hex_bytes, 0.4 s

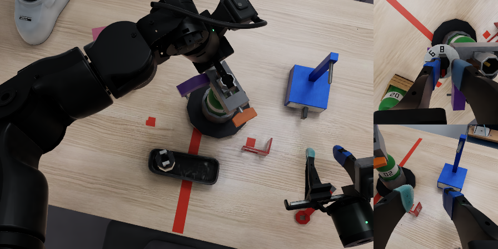R 218 611 75, -14 47 87, 99 1 15, 35. L 42 616 246, 23 96 14, 50 1 -87, 9. Camera 821, 0 98 19, 100 0 0

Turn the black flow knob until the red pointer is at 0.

8008008008008008009BE7F27F080183A7E7718BE0
